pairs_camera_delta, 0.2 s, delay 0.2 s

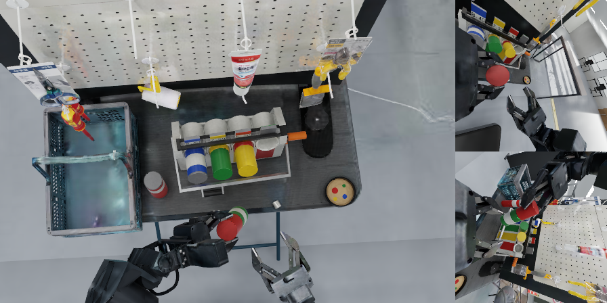R 89 200 1383, -47 -80 37, 86 -50 1, 62. L -1 160 1335, 68 -22 70, 21 97 10, 44. Camera 1603, 0 -22 -97

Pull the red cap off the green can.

R: position x=-24 y=-2 z=-3 rotation rx=+5.2 ry=+6.6 rz=-5.2 grip=+1 | L: rotation rx=-0.1 ry=+0.0 rz=+0.0 grip=-44
